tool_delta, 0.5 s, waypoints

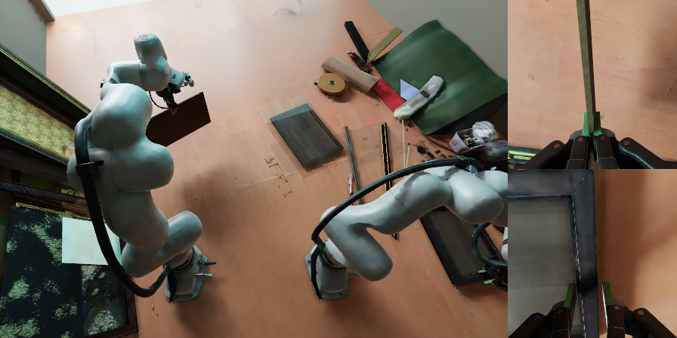R 986 1126 118, 1 100 -1, 18 -1 -98, 36. L -330 863 753, 0 100 0, 57 0 -82, 6. Camera 1168, 2 88 48, 100 -2 0

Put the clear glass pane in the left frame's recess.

R507360333504499492494 L500500500500500500494
